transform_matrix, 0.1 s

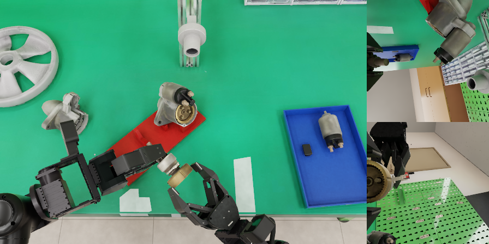R 389 23 169, 61 68 40, 78 -61 -14, 72. L 436 82 186, 50 -84 -23, -8 -30 95, 28. Camera 155 3 885, 46 3 -89, 2 -100 -2
right matrix: -0.146 0.777 0.612 0.389 -0.395 -0.613 0.684 0.023 0.907 -0.142 0.397 0.169; gripper: 0.072
left matrix: 0.863 -0.075 0.500 0.436 0.457 -0.305 -0.835 0.082 0.215 0.949 -0.229 0.186; gripper: 0.028

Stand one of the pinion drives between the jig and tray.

right matrix: -0.140 0.777 0.614 0.387 -0.391 -0.613 0.687 0.022 0.910 -0.144 0.389 0.167; gripper: 0.074
left matrix: 0.862 -0.079 0.500 0.437 0.458 -0.299 -0.837 0.082 0.216 0.951 -0.221 0.188; gripper: 0.000
